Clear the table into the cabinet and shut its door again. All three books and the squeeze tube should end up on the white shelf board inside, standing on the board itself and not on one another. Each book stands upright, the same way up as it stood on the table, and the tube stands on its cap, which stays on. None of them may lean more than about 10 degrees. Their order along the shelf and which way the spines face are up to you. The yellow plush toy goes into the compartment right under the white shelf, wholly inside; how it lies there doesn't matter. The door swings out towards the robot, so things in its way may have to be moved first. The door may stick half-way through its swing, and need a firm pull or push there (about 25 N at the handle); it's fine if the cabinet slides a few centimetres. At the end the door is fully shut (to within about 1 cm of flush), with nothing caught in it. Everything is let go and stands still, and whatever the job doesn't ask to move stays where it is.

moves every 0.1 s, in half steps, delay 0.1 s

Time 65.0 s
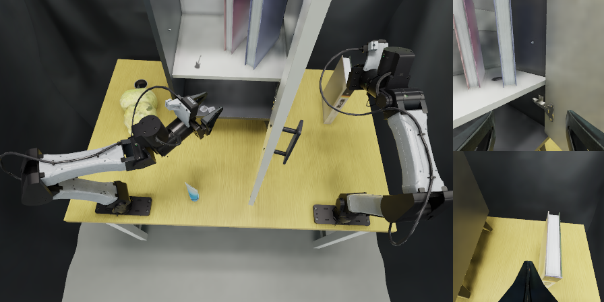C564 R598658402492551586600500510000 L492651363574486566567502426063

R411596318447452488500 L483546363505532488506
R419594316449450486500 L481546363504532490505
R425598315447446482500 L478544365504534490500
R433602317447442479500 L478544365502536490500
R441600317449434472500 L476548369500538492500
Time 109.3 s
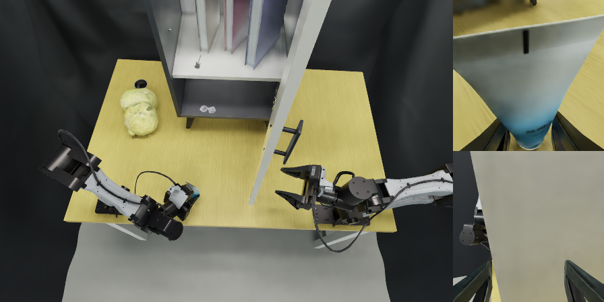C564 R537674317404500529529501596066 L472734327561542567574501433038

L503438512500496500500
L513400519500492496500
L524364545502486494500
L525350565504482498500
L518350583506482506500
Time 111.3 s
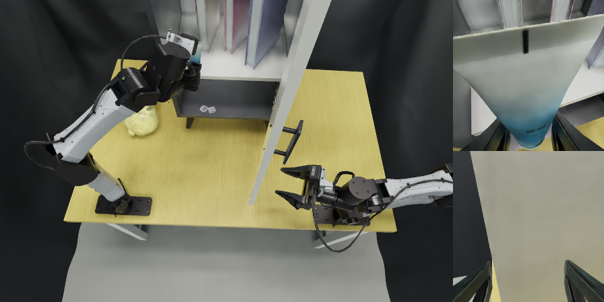C564 R537674317404500529529501596066 L477644396528546584595502468038

L527488565508510494500
L533480564512508489500
L533466559515506485500
L533464553515506485500
L526464535513506487500
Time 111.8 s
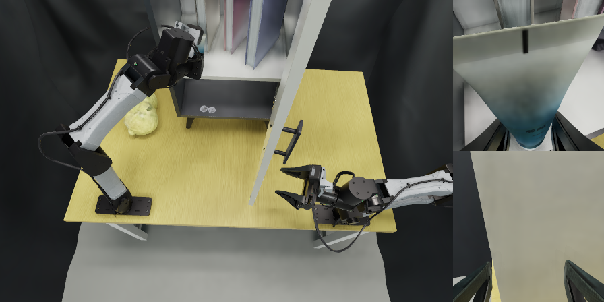C564 R537674317404500529529501596066 L478649409527550582594504466038

L521464523514504489500
L517464513514504489500
L515464511514504489500
L515464511514504489500
L515464511512502489500
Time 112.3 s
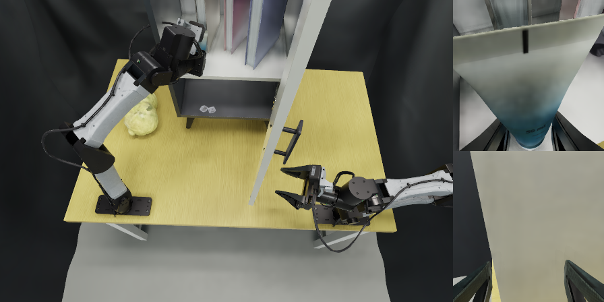C564 R537674317404500529529501596066 L480649411529550582594504465038

L513466511512502489500
L510470510510500490500
L506474506508500492500
L502482504506500496500
L500488502
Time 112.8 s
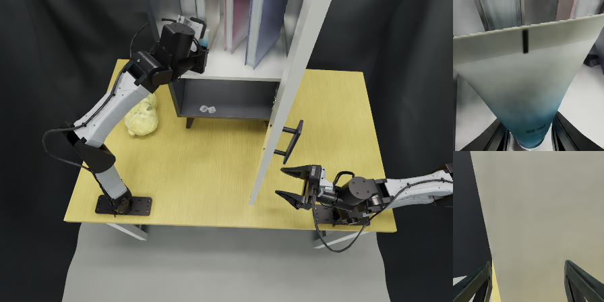C564 R537674317404500529529501596066 L481646412532545584593502464038

hold
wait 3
L498508500
L498514498
L498526498
L496536498
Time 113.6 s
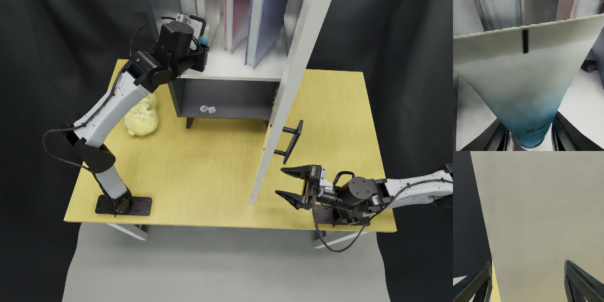C564 R537674317404500529529501596066 L482645413532543584593501464038

L494530494
L490510490
L487510489
L489508488
L490508490
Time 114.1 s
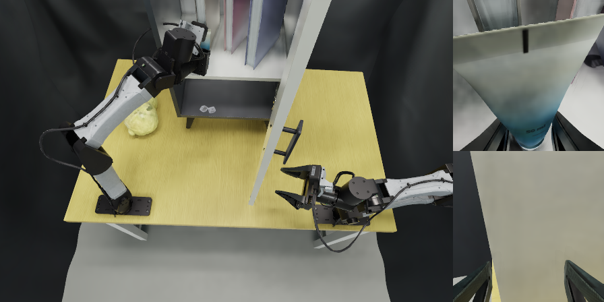C564 R537674317404500529529501596066 L482650414532543584593501464038

L490510490
L490508490
L490510490
L490508490
L492508490
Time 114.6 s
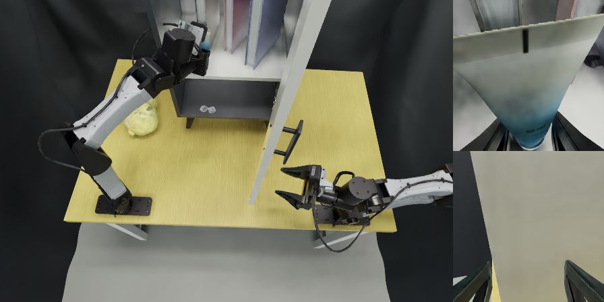C564 R537674317404500529529501596066 L482650413532542585593501464038

L494508494
L496508496
L498508496
L498508498
L498508498
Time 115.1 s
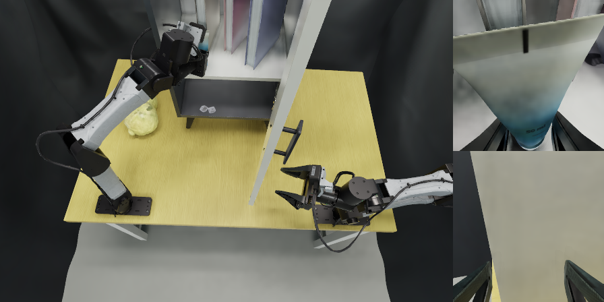C564 R537674317404500529529501596066 L481650413532543585593501464038

L500508498
L500508498
L500508500
L500508500
L500508500
L500508500
L500508500
L500506500
L500506500
L500512500498500500490
L502516500
L502516500
L502514502
L502516502496500502517
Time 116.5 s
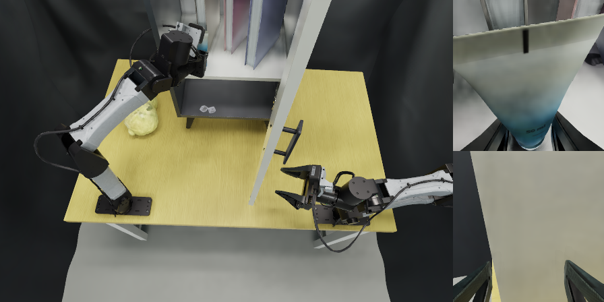C564 R537674317404500529529501596066 L481650412533542585593501464038

L502514502496500502517
L504512502498500502512
L508490506
L510484508506500494500
L508484508506500494500
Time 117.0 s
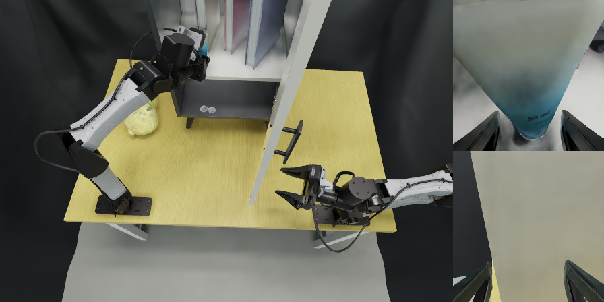C564 R537674317404500529529501596066 L480654411531547583593503464053

L508484508506500494500
L508486508504500494500
L502488494
L497490480
L484484455
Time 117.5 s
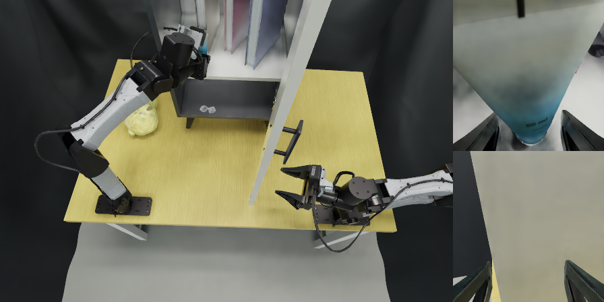C564 R537674317404500529529501596066 L481653412531545584593502464053

L471482431
L464478408
L457474400
L477496405492500498510
L498526412482504499510
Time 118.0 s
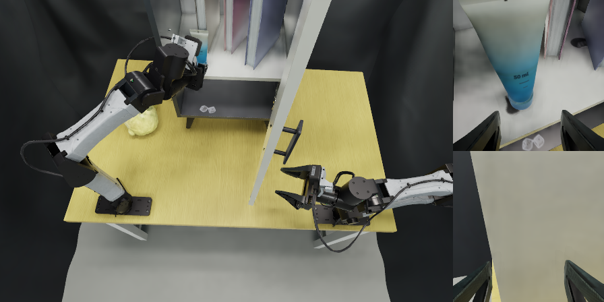C564 R537674317404500529529501596066 L479649399535543583592500461056

L489554430472500503512
L467572441464496506507
L414572452462486506510
L374568452460482504507
L340570464456474506511
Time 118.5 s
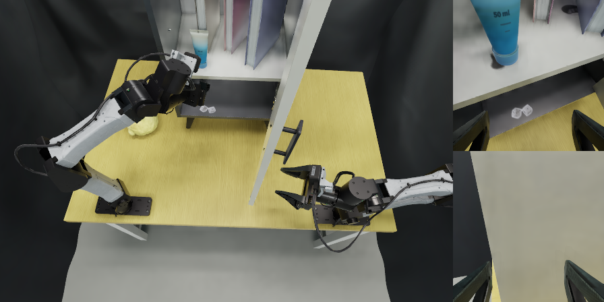C564 R537674317404500529529501596066 L476658388535556575592495461074

L332572472454470506507
L351584487450472508510
L370598494444474511507
L388604507440478509510
L403604515438480509507
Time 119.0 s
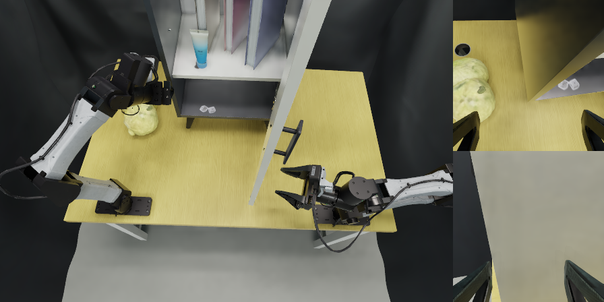C564 R537674317404500529529501596066 L445669391517573566599489487091

L409612530434482509506
L414610542432482507500
L418604552436480503500
L421604556440480501500
L426604554442482501500
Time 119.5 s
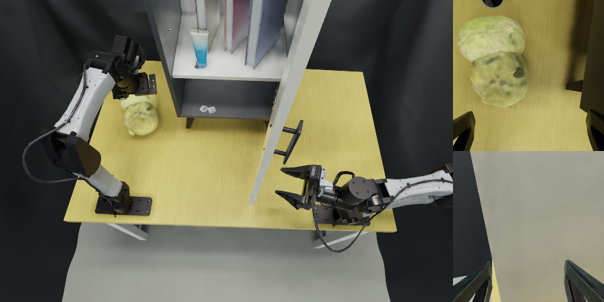C564 R537674317404500529529501596066 L424691405502594534599494512098

L430602553444482501500
L442594539452484500500
L453586522458486500500
L474560493468492500500
L487540483476496499500
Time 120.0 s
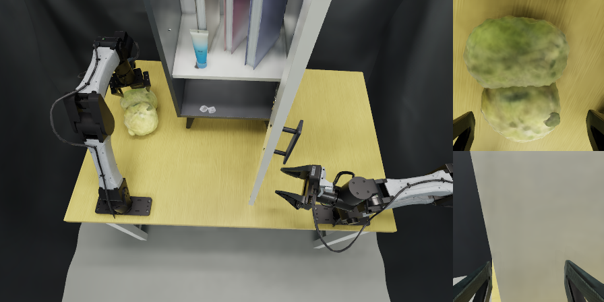C564 R537674317404500529529501596066 L410713421499600508596499527098

L499516474484500499500
L501506474488500499500
L501504472486500499500
L501504472486500499500
L499504472486500499500
L499504472486500499500
L499504474488500499500
L499504480490500500500
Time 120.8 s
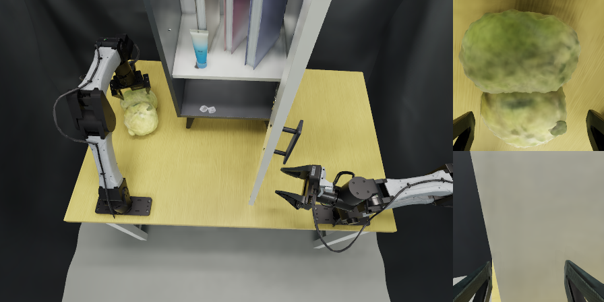C564 R537674317404500529529501596066 L410716420499600503596500528098

L499502488
L500502494
hold
hold
L500496504
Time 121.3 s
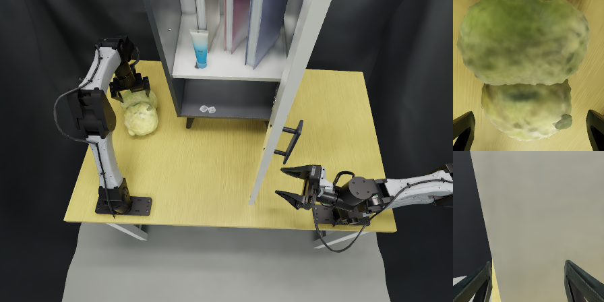C564 R537674317404500529529501596066 L410717418499600498596501528098

L500496504
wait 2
L500510502
L500522502
L500544500
L498562496500498500500
L498558498
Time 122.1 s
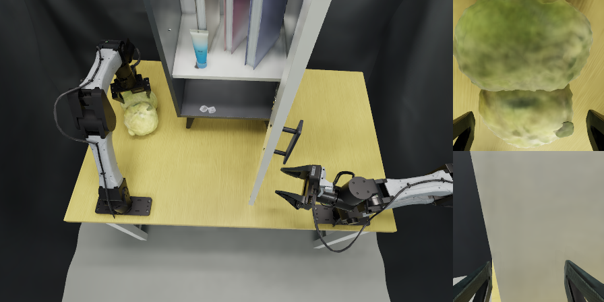C564 R537674317404500529529501596066 L410721418499600498596501528098

L498546504506498500500
L498532510508498500500
L498528508508498500500
L500516506506508498500
L500512502504518498500
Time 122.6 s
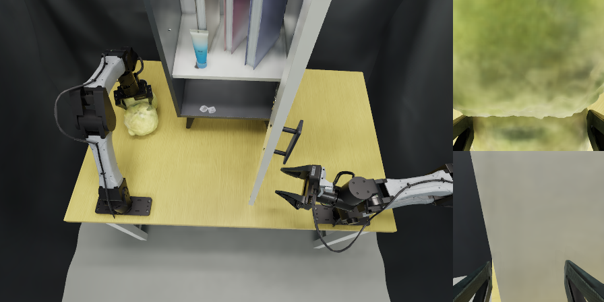C564 R537674317404500529529501596066 L409729417499600497596502527098

L502508502504546498500
L502508502504572498500
L502508500502596498500
L502508498502612498500
L500508496502622500500
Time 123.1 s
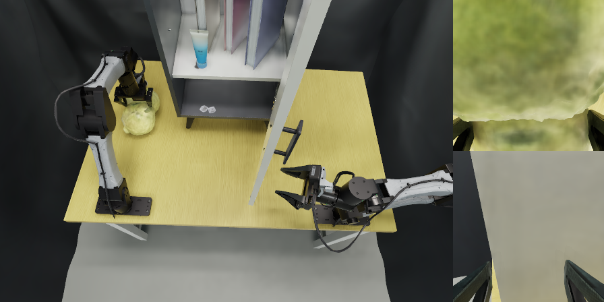C564 R537674317404500529529501596066 L409729418499600499600501495098

L500508496502628500500
L498508492500630500500
L496508490500630500500
L493508488498630500500
L493508486498630500500
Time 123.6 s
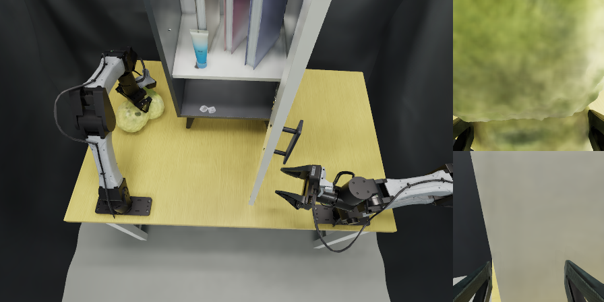C564 R537674317404500529529501596066 L409729419499600501570501429098

L491510484498630500500
L489510484498630500500
L487510485496622500500
L487510485496616500500
L491510484496594500500
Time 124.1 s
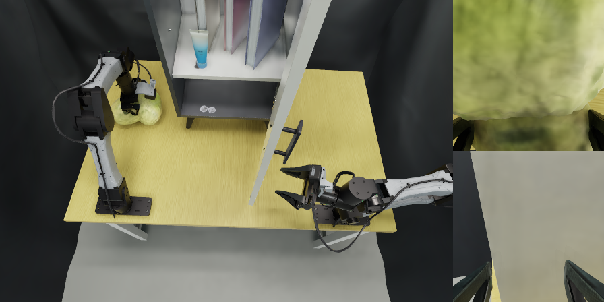C564 R537674317404500529529501596066 L407729419499600502503502400098

L493510484496572500500
L497510484496546498500
L499510484496528498500
L499510482496516498500
L501510482496508498500
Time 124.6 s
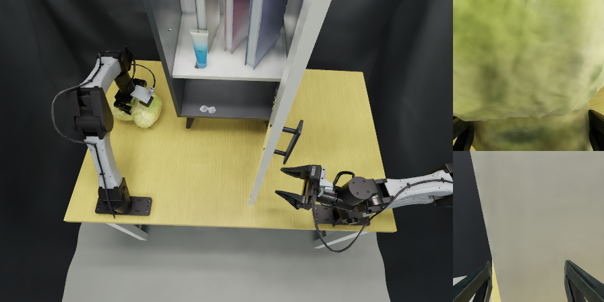C564 R537674317404500529529501596066 L406729420499600502468502405098

L501510482494506498500
L501510482494504498500
L501510484494502498500
L501508484494502498500
L501508486494500498500
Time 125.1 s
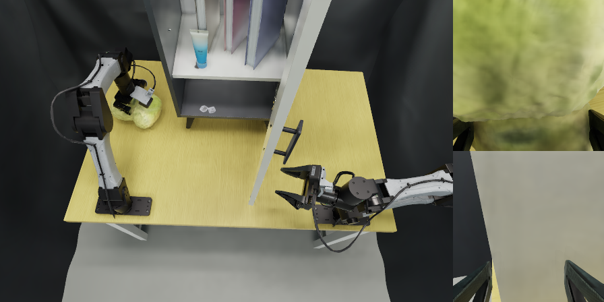C564 R537674317404500529529501596066 L406729419499600503465502406098

L501508486494500498500
L501508488494498498500
L501506488494498498500
L501506488494498500500
L501506488494498500500
L502506490494498500500
L502506490494498500500
L502506490494498500500
L502506490494498500500
L502506490494498500500
L502506490494498500500
L502506490494498500500
L502494490494498500500
L502480490494498500500
L499450488496492500500
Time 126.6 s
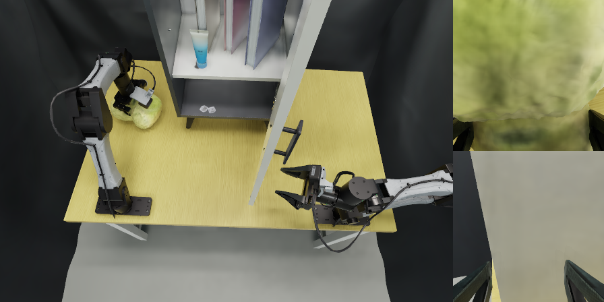C564 R537674317404500529529501596066 L405729419500600503465502406098

L499422488500486500500
L494418492516454495500
L490422498534422494500
L484430499545394488500
L484432511557380483500
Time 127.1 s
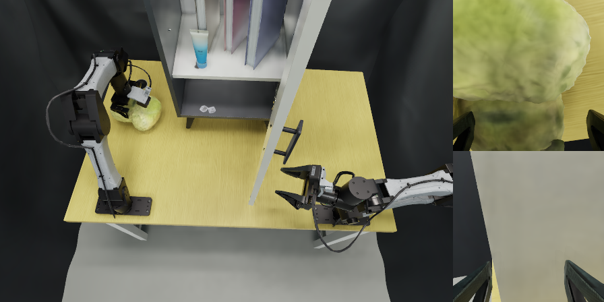C564 R537674317404500529529501596066 L404724411500600499484499401098

L483438529563372477500
L484442537565370471500
L484444543564368461500
L482442547566370455500
L482438547566372447500
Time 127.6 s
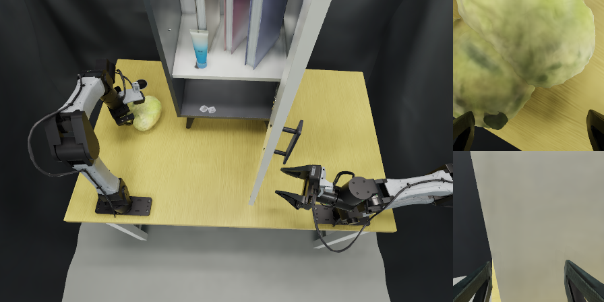C564 R537674317404500529529501596066 L401722402503598520556515419098

L482436549567376443500
L482432549565380435500
L482430549567384431500
L482428549564388423500
L482426547566392419500
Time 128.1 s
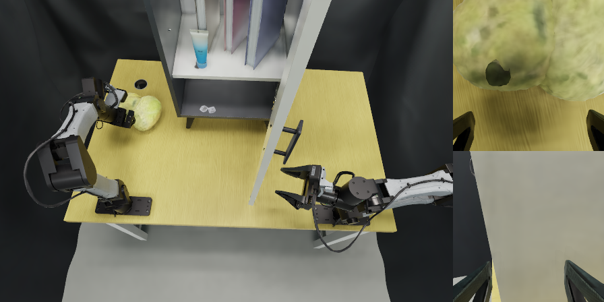C564 R537674317404500529529501596066 L398723398507589545599500483098

L482426547564398413500
L482426547564404409500
L482426547562410405500
L482426547561414401500
L482424545559424403500
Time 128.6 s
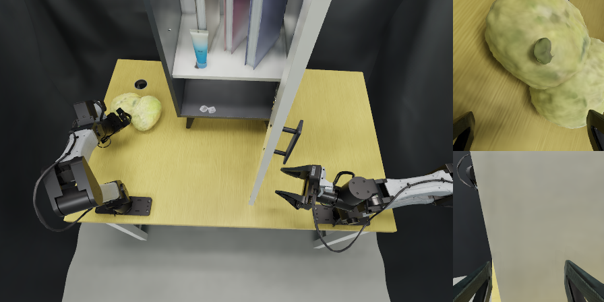C564 R537674317404500529529501596066 L396726394512574566577450541098

L482420543558430405500
L482422543556442417500
L484424543553452427500
L484430543548468452500
L482434545545478470500
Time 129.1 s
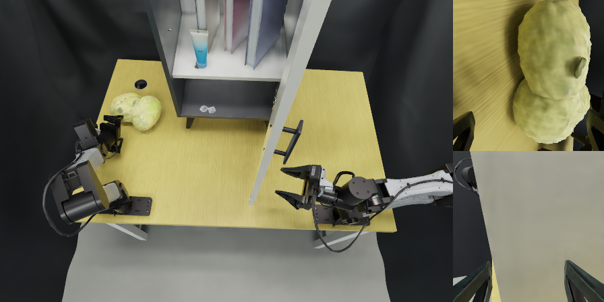C564 R537674317404500529529501596066 L396730392515557581517418555098

L482432547539488488500
L482428545536492498500
L480420543534494504500
L482424539532496506500
L482430537528496509500
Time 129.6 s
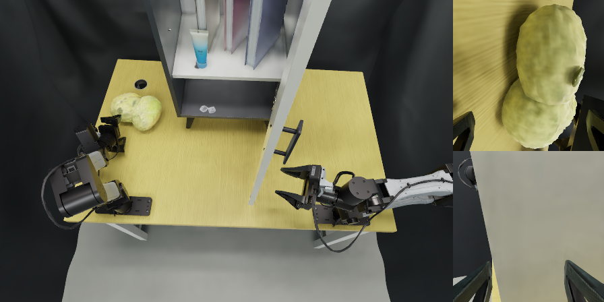C564 R537674317404500529529501596066 L396730393516550585503414551098

L484432535528496509500
L484438533526498509500
L485444529522498509500
L489454523518498509500
L493466516512500507500
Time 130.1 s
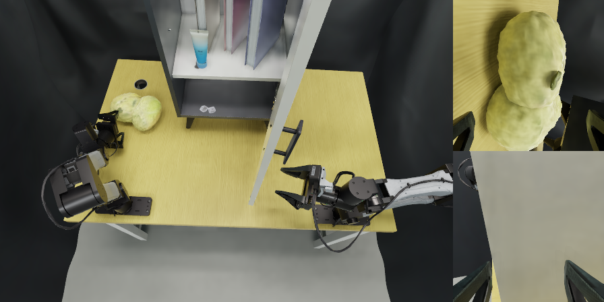C564 R537674317404500529529501596066 L394725396514543589503410543098

L496484508506500504500
hold
L500504500
L500508498
L500508498
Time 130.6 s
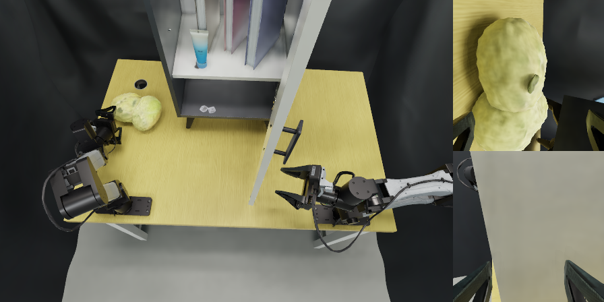C564 R537674317404500529529501596066 L394721398513539591505408539098

L500508498
L500508498
L500506498
L500506498
L500504498
L500504498
L500514506502502500500
L501524512504502500500
L503536524510504500500
L506536532518508499500
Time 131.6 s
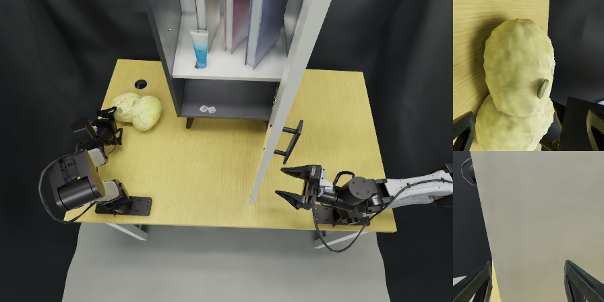C564 R537674317404500529529501596066 L393725399514541590504409541098

L508526536522506499500
L512506537524506501500
L516482541526506503500
L514482543520504503500
L510486544514502503500
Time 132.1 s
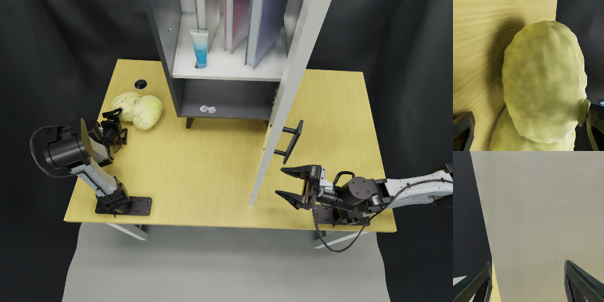C564 R537674317404500529529501596066 L394735406517537591504407537098

L506490540510500502500
L504494532508498500500
L505498528506498500500
L505500524
L505500522
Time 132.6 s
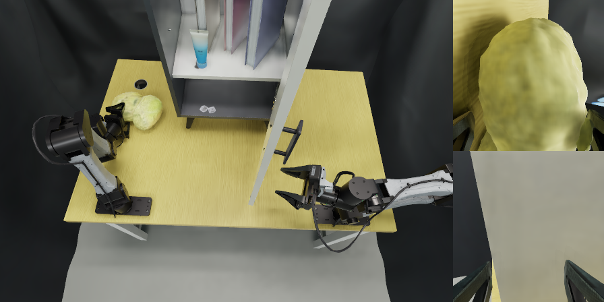C564 R537674317404500529529501596066 L395734413518533593506406533098

L503500512
L502500506
L504500500500498498495
L504500500500498498495
L504500500500498498494
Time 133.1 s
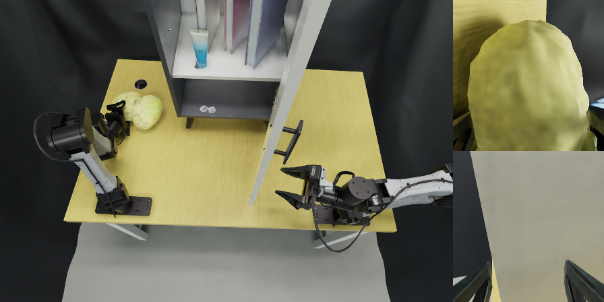C564 R537674317404500529529501596066 L395735415517532593507405532095

L504500500500500498494
L504500498502500498494
L502500498502500498494
L502498498502500498494
L502496498502500500494
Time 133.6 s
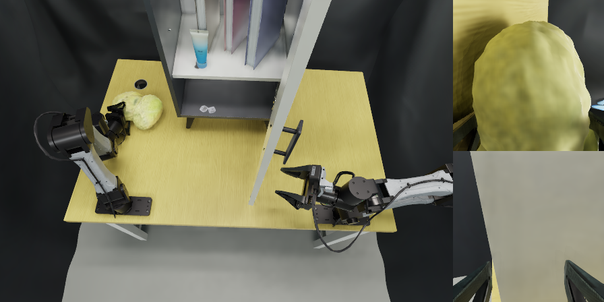C564 R537674317404500529529501596066 L395735415516533593505406532088

L502496498502502500494
L502496498502502500495
L502494500502500500507
L502494500
L502494500
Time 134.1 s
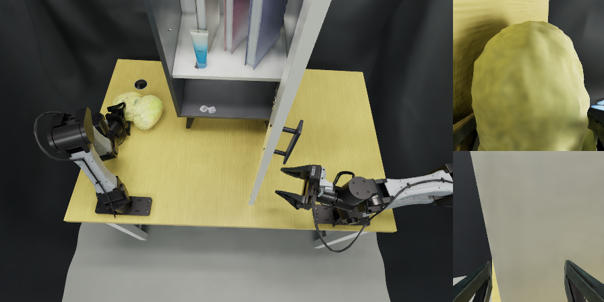C564 R537674317404500529529501596066 L396735415516533593505406533086

L500484502
L500474502
L500450502
L500432502
L500440502
L500458502
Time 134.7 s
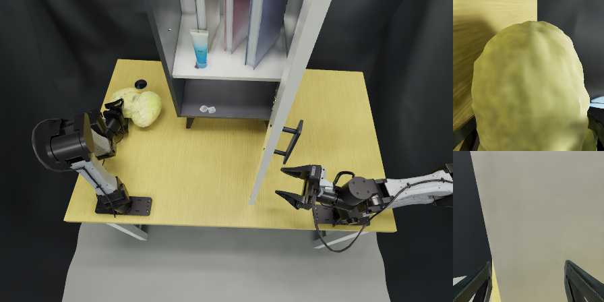C564 R537674317404500529529501596066 L396727415516530594506404529086

L500488502492500496500
L500502502490500496500
L498502504494500498500
L498494506
L498486508
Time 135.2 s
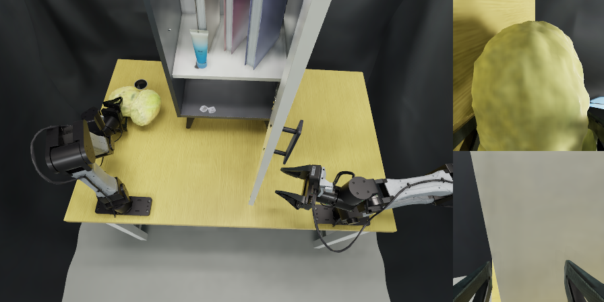C564 R537674317404500529529501596066 L396725414516532593505405532086

L498486508
L498486508
L498488506
L498494502
hold
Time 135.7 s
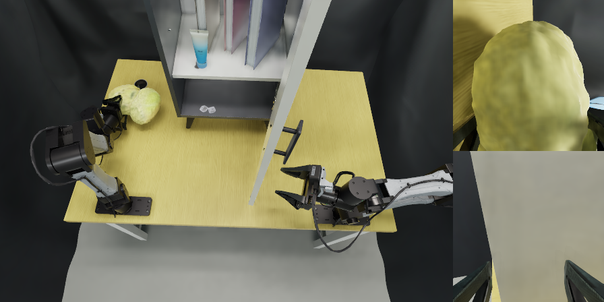C564 R537674317404500529529501596066 L396724415517532593505405532086

hold
hold
hold
L500486496
L502472494498500500500
L510458465490500502500
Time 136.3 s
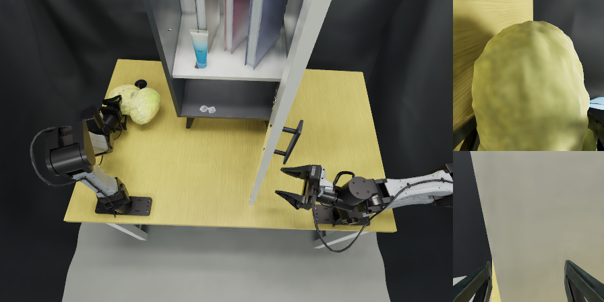C564 R537674317404500529529501596066 L396723415517532593505405532086

L517454441482500503500
L526474411472500505500
L531504390460500504500
L532538380450500502500
L532554374446500501500
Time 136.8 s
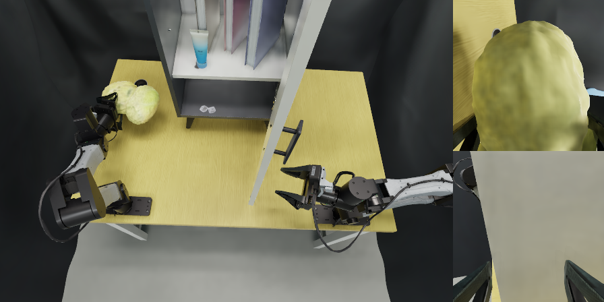C564 R537674317404500529529501596066 L400706402515533593509406532086

L534554382450502500500
L537546390454504500500
L549534398460508502500
L559526401464510502500
L576518408472516501500
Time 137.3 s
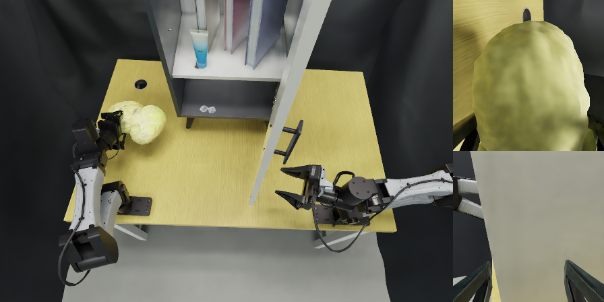C564 R537674317404500529529501596066 L409706382518549586513413547086

L580514416476516499500
L581508432482514499500
L573504444488510499500
L566494461498504498500
L561484475506500496500
